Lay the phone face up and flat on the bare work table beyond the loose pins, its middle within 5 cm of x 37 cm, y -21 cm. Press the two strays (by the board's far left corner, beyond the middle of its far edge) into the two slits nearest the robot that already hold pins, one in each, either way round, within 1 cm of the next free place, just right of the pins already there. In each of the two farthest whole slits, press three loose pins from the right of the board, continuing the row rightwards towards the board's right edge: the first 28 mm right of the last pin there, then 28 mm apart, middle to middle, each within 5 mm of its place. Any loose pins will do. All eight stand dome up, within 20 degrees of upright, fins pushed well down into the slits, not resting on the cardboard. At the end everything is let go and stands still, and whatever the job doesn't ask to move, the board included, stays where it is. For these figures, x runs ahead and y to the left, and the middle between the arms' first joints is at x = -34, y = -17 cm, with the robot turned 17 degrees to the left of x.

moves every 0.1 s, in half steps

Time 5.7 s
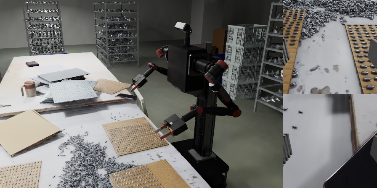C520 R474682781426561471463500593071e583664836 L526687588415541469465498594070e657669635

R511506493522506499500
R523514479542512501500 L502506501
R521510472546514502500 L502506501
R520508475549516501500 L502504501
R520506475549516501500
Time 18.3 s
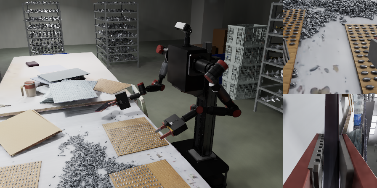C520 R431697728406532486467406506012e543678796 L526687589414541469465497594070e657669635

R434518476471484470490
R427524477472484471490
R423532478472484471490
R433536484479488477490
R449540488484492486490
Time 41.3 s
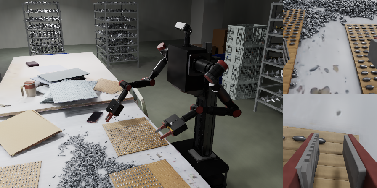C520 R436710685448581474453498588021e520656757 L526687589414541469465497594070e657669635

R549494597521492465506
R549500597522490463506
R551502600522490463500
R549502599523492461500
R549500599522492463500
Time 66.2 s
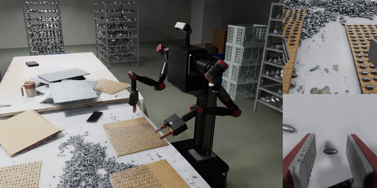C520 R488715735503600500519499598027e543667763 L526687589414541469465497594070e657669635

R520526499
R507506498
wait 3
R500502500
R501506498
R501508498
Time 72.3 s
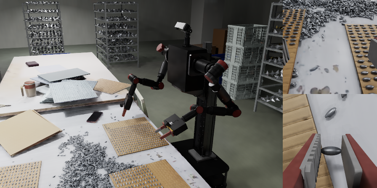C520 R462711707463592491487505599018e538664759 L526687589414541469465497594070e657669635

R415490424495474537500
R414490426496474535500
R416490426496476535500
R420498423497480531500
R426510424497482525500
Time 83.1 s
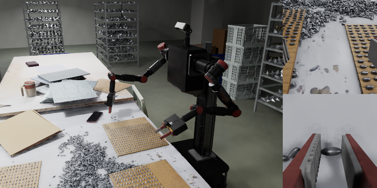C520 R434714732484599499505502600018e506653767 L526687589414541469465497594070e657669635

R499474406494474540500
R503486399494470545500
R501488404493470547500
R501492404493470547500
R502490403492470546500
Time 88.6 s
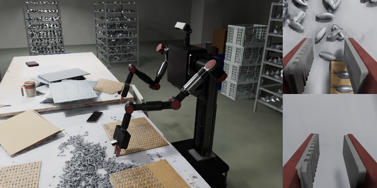C520 R456698748465594499496500600021e532670774 L463717580472595487458500591027e553643606

L500508500
L500508500
L500508500
L500508500497500501500
L502506501
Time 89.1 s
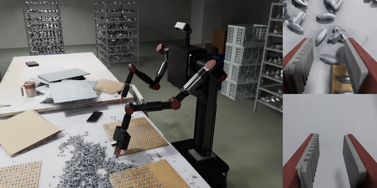C520 R456698748465594499496500600021e532670774 L462718580471595486458500591027e553643606

L502504501
L502504501
L502504501
L500504500
L500506500
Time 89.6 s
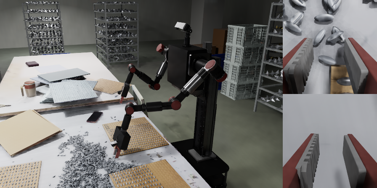C520 R456698748465594499496500600021e532670774 L462719580471595486458500591027e553644607

L502504501
L502504501
L502504501
L500504500
L500504500
L502504501
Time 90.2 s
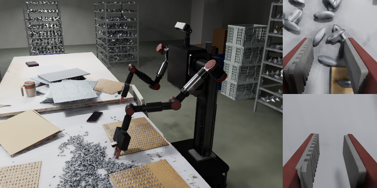C520 R456698748465594499496500600021e532670774 L462720580471595486458501591027e553644607

L502504501
L500504500
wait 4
L502502501
L502504501
L500504500
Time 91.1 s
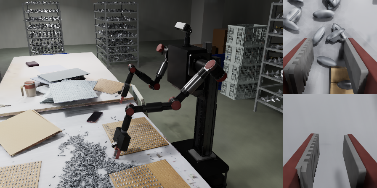C520 R456698748465594499496500600021e532670774 L462721580470594486458500591027e553644607

L500504500
L500500500
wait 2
L502498501
L504498501
hold
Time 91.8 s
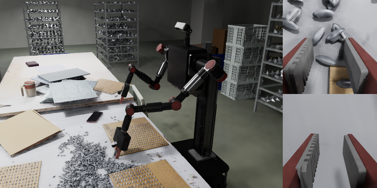C520 R456698748465594499496500600021e532670774 L462721581470594486459501591027e553645607

hold
hold
hold
L505500498
L508498496
L505500498
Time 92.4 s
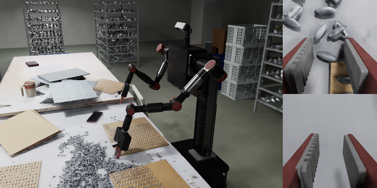C520 R456698748465594499496500600021e532670774 L463721581470594486459501591027e554646607

hold
hold
hold
L500500500500500500489
L500500500500500500489
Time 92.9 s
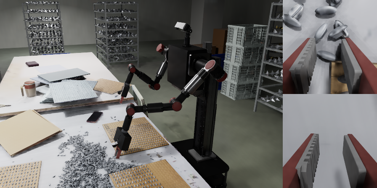C520 R456698748465594499496500600021e532670774 L463721581470594486458500591020e554646607

L500500500500500500494
hold
hold
hold
L500494500
L498490499
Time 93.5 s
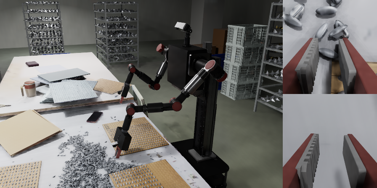C520 R456698748465594499496500600021e532670774 L463720581471595486458500591017e554646607

L496486499
L496484499
L498490499
hold
hold
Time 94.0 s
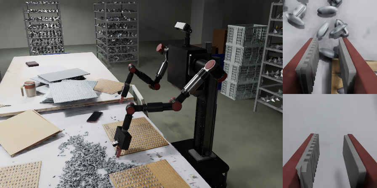C520 R456698748465594499496500600021e532670774 L464719581471595486458501591017e555646607

hold
L507500492
L515500482
L518506479
L518512481
L511512487
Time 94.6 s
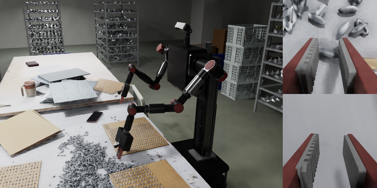C520 R456698748465594499496500600021e532670774 L466719576471595486458501591017e557648605

L505512493
L501510498
L500506500
hold
hold
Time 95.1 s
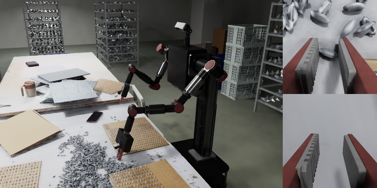C520 R456698748465594499496500600021e532670774 L466720576470594486458501591017e557648604

hold
hold
L500500500500500500509
L500500500500500500509
L500500500500500500505
hold
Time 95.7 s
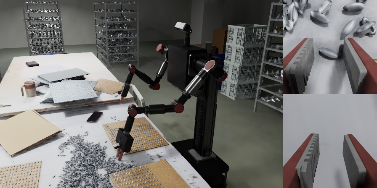C520 R456698748465594499496500600021e532670774 L466720576470594486458501591026e557648604

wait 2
L498496499500512500500
L498490499500522500500
L496488499500532500500
L496492500501542498500
L496496499503538499500
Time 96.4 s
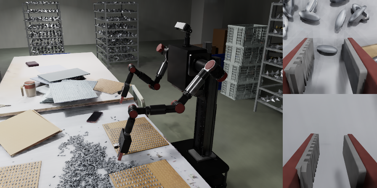C520 R456698748465594499496500600021e532670774 L467720576469595495485501599026e558647601

L496496499502530501500
L498498499500516500500
hold
hold
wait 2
L498500499
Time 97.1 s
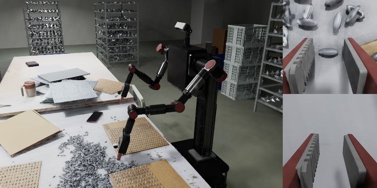C520 R456698748465594499496500600021e532670774 L466720576469595498496500600026e557645598

L498502499
L498502499
hold
L500504500
L500504500
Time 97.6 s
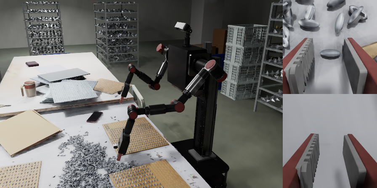C520 R456698748465594499496500600021e532670774 L466720576469595498495500600026e557644598

L500504500
L500504500
L500506500
L501504498
L500500500
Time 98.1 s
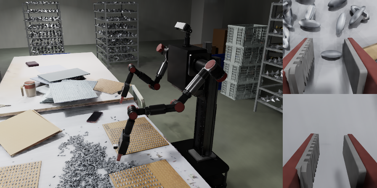C520 R456698748465594499496500600021e532670774 L466721575469595498495500600026e557644598

hold
hold
hold
L500502500
L500504500
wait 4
L500500500500500500489
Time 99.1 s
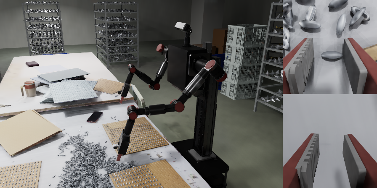C520 R456698748465594499496500600021e532670774 L466721575469595498495500600024e556644598

L500500500500500500489
L500500500500500500494
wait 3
L498496499
L498490499
L499486497
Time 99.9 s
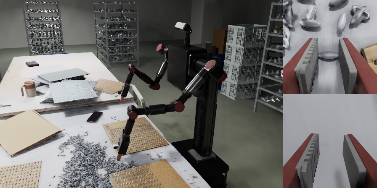C520 R456698748465594499496500600021e532670774 L466721575469595498495500600018e556644598

L497484497
L498490499
L498496499
hold
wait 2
L508478520499498502500
